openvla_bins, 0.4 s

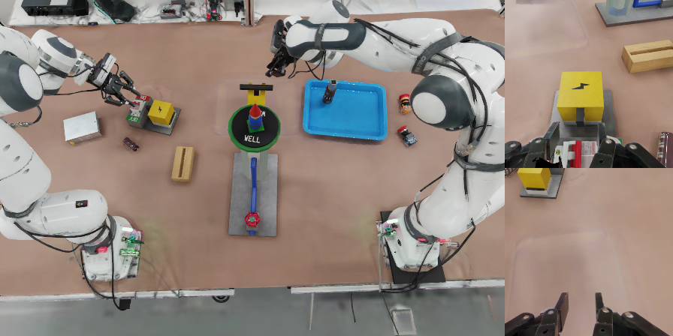R 67 -366 1156, -52 25 82, 13 -92 36, 30. L -450 -262 1188, 70 43 57, -27 90 -35, 42. Camera 1120, -2 -37 -93

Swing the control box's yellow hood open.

128 128 128 128 128 128 92 139 134 137 128 128 128 126
